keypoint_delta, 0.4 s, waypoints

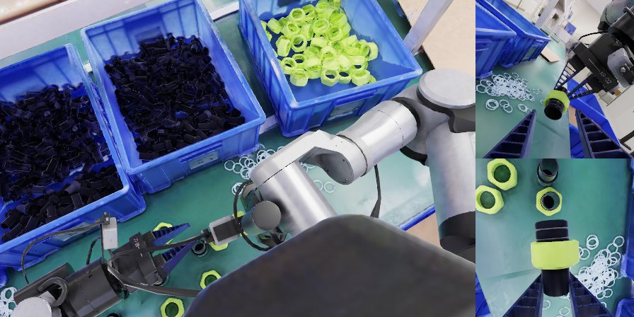R 35 701 154, -19 98 7, -38 -14 91, 28. L -97 664 116, 83 2 56, 44 -63 -64, 48. Camera 862, 0 92 38, 100 0 0

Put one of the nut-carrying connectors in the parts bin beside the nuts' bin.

R457452526491495541499500479 L500500500498503503502498497
